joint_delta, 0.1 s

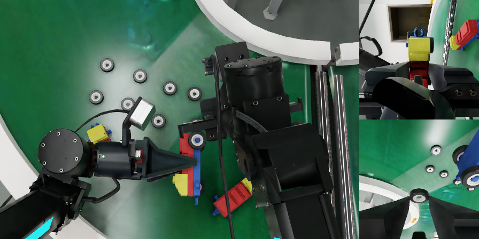R joints 26 134 134 -61 1 0, 512 -13 159, 44 21 -88, -43 91 0, 27. L joints -8 124 56 70 69 -92, 414 29 133, 22 -98 0, -1 0 -100, 31. Camera 328 19 750, 24 6 -97, 24 -97 0

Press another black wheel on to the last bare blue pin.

R535395382511500499487 L500500500500500500485
